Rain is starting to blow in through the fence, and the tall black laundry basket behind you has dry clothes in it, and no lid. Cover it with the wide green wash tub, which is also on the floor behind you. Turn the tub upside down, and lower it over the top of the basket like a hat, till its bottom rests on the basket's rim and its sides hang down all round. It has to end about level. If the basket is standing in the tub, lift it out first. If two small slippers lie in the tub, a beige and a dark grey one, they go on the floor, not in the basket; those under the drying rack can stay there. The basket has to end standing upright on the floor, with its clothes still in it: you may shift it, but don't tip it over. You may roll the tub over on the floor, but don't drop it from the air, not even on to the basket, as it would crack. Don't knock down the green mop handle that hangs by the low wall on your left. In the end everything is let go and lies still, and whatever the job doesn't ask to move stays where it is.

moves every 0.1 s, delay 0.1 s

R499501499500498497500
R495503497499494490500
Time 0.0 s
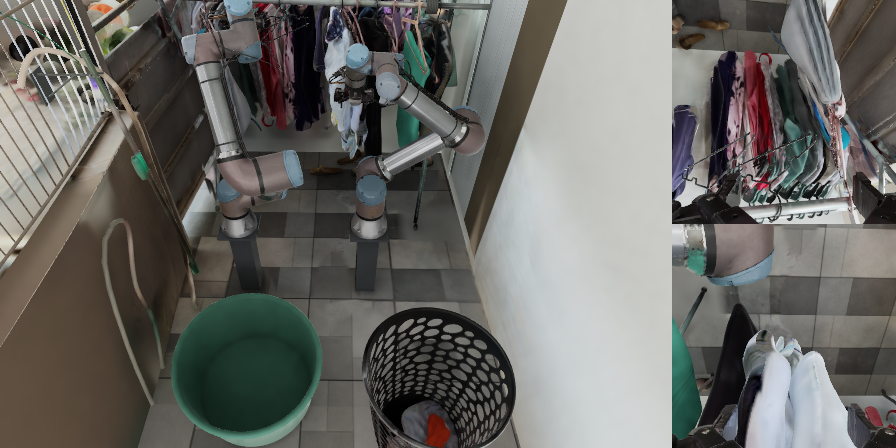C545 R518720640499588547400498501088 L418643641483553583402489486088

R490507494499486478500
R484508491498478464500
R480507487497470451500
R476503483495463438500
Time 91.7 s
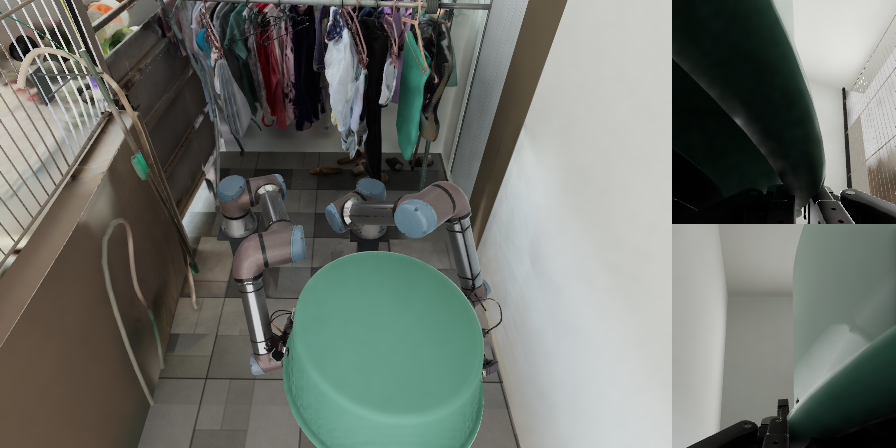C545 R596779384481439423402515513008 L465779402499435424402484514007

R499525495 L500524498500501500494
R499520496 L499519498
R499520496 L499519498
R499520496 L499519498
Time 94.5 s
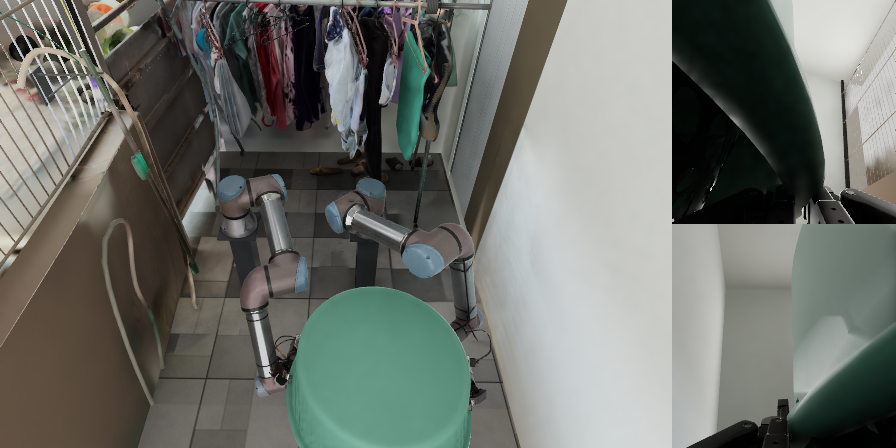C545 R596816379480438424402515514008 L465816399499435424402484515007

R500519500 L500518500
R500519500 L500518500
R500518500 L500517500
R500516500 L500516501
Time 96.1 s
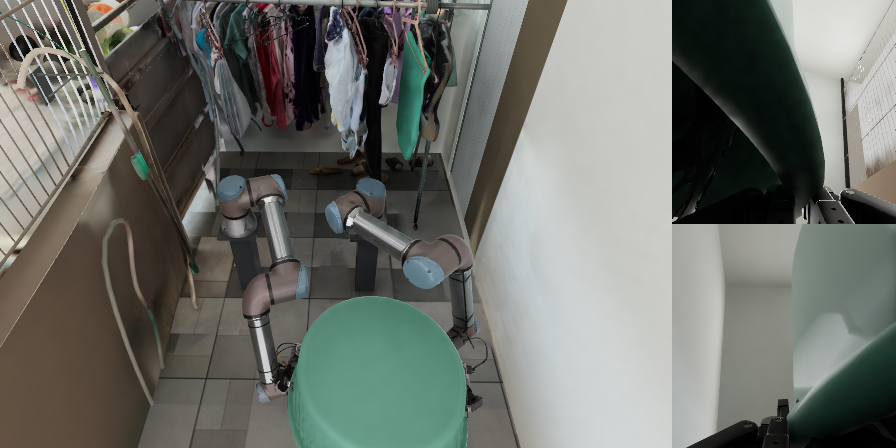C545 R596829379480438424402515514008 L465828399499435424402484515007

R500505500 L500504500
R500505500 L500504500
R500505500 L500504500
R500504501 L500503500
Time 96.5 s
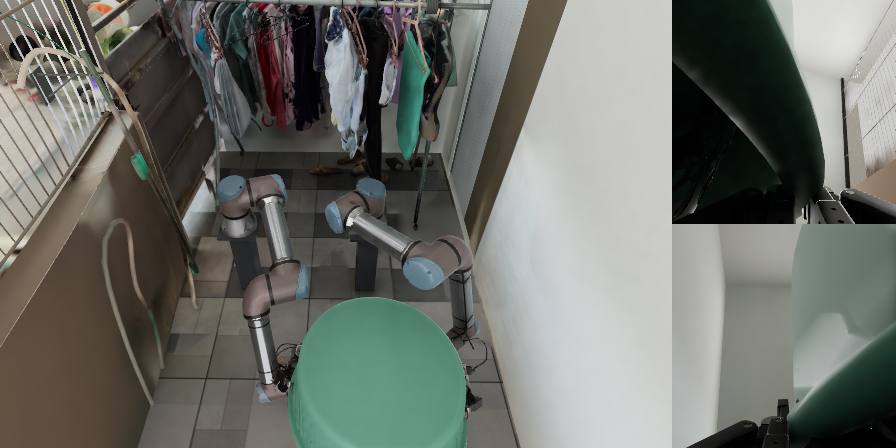C545 R596830379480438424402515514008 L465829399499435424402484515007

R500504501 L500503500
R500504501 L500503501
R500504501 L500504500
R500504500 L500504500
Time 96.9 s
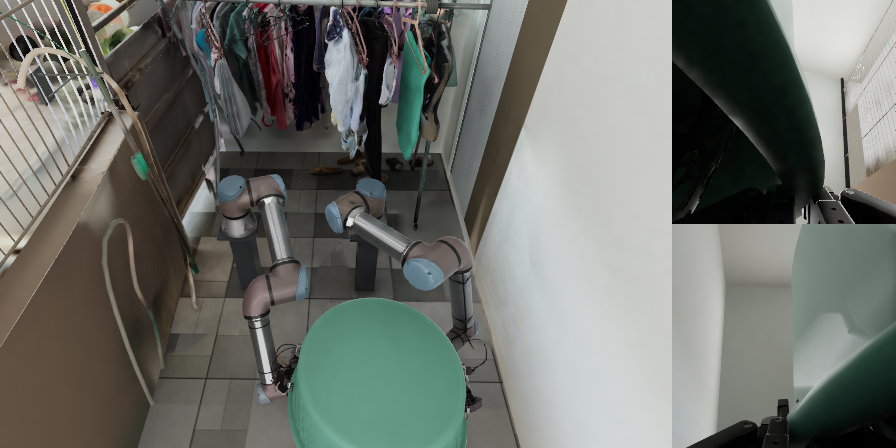C545 R596830379480438424402515514008 L465830399499435424402484515007

R500505500 L500504500
R500504500 L500503500
R500503500
hold
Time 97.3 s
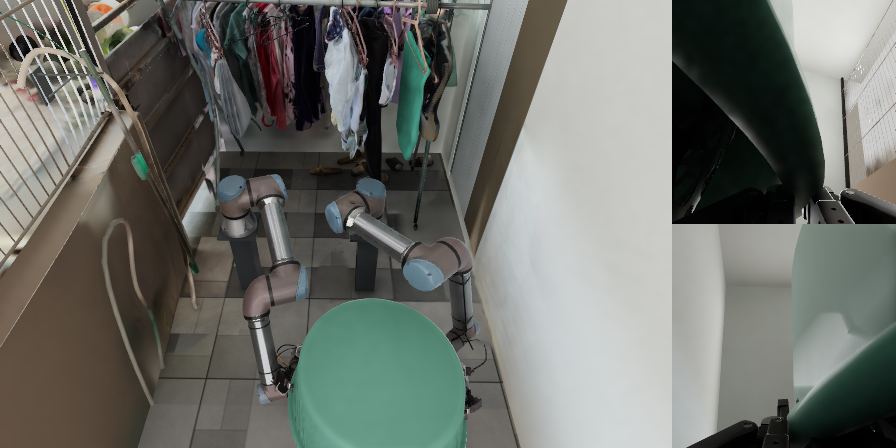C545 R596831379480438424402515514008 L465831399499435424402484515007

hold
hold
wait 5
R500500500 L500501500
R500501500 L500502500
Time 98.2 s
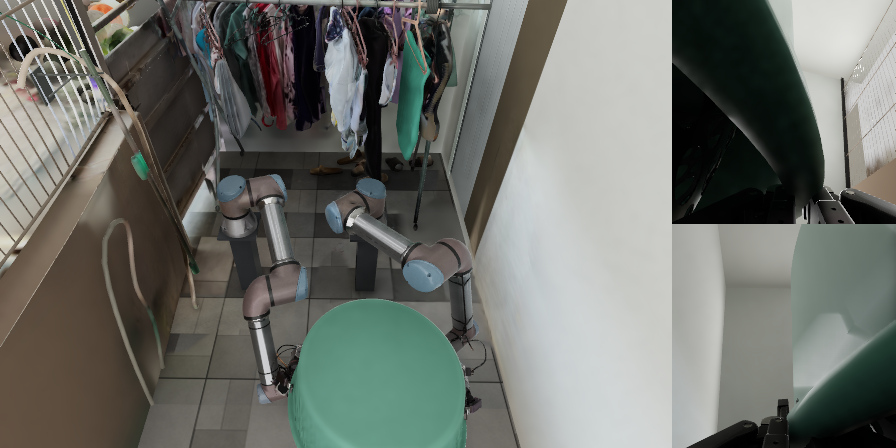C545 R596832379480438424402516513008 L465831399499435424402484515007

R500502500 L500502500
R500503500 L500503500
R500503500500501500536 L500502500500501500538
R500502500500501500536 L500501500500501500538
R500501500500501500536 L500501500500501500538
R500501500500501500536 L500501500500501500538
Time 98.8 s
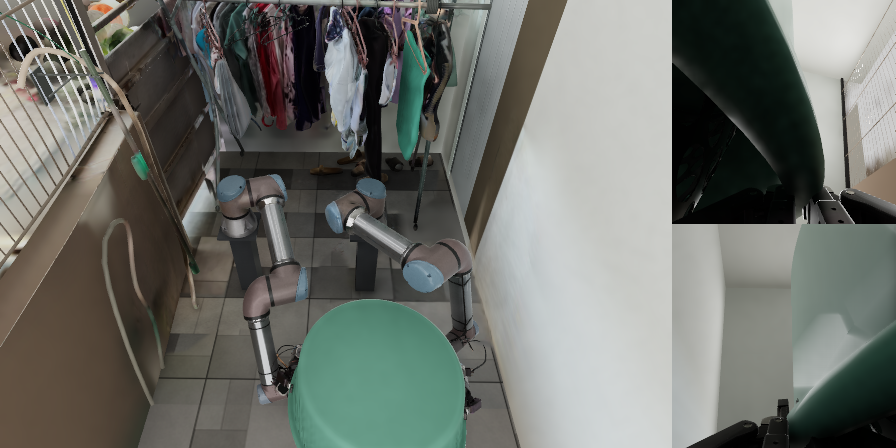C545 R596832379479438424402516514011 L465832399499435424402484515009

R500501500501500500530 L500501500500500500533
R500502501501500500513 L500501500500500500517
hold
hold
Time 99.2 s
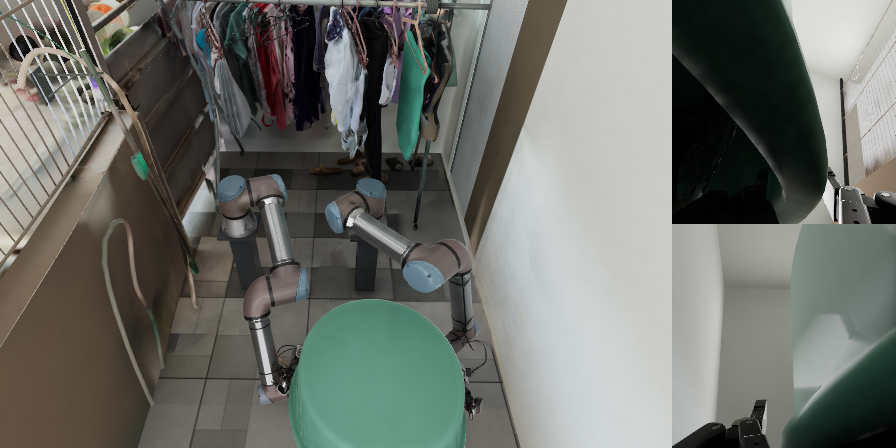C545 R595832379479438424402516514044 L465832399498435424402484516045

hold
hold
hold
R500498499
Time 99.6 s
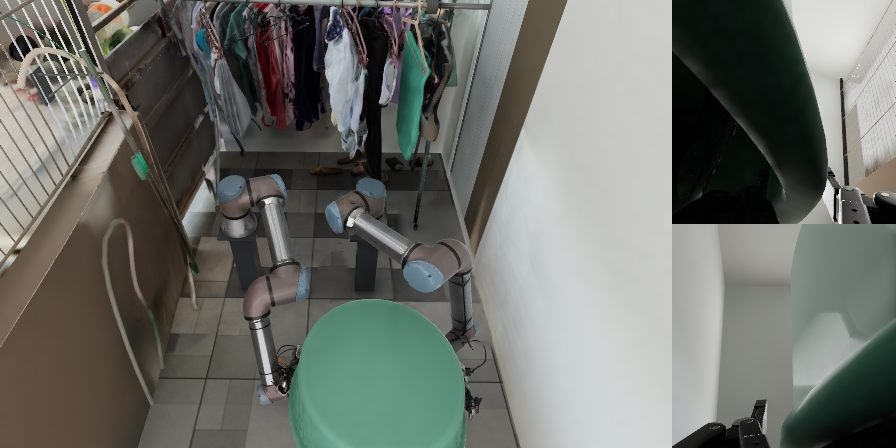C545 R596833379479439424402516514044 L465832399498435424402484516045

R500498499
hold
R501504501 L499505501504501500500
R501510503 L499511503508502499500
R501516505 L499516504512502498500
R502522507 L500518505514502498500
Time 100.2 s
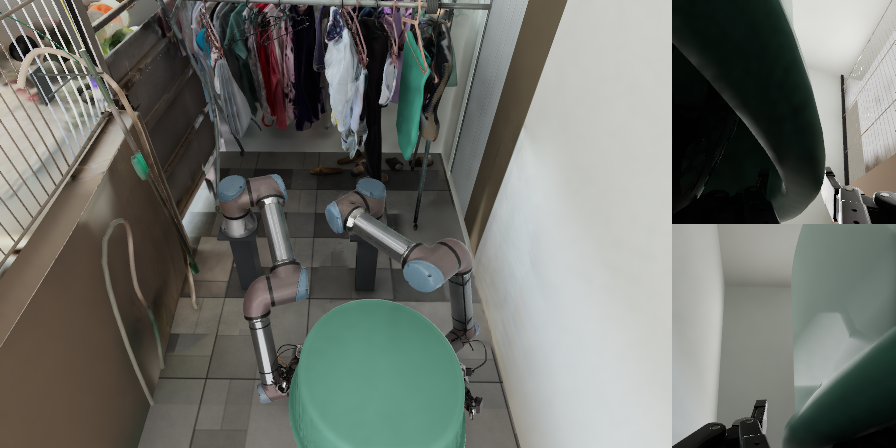C545 R596833379479438424402516514044 L465834400498437422403484516045

R503524508 L500520507514502498500
R504524509 L499521509514502498500
R504523510 L498520510514503498500
R504522510 L498519510513503498500
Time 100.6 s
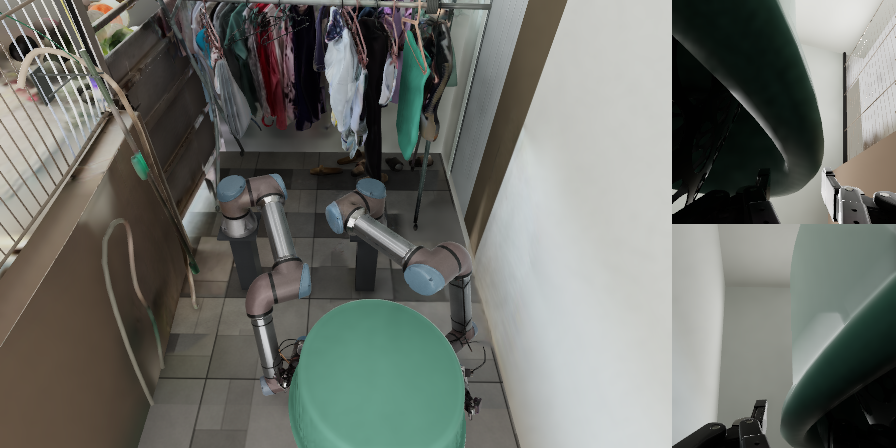C545 R597838381479438424402516514044 L465839401495447415402484515045

R504521510 L498518509512502498500
R505518511 L497514510510502498500
R506515511 L496511510508501498500
R507512511 L496508511506501499500
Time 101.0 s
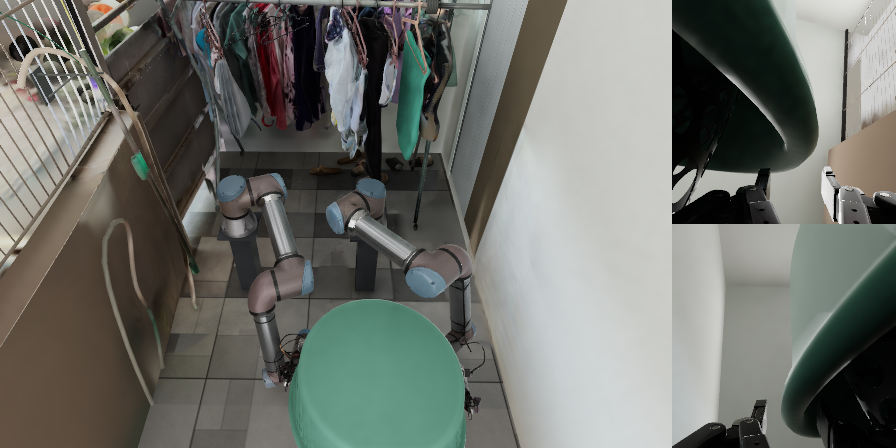C545 R598842383479438424402516514044 L464843404493456411403484516045

R507510510 L496505511505501499500
R507509510 L496504510504501499500
R506508509 L496503509503501499500
R505507509 L497502508
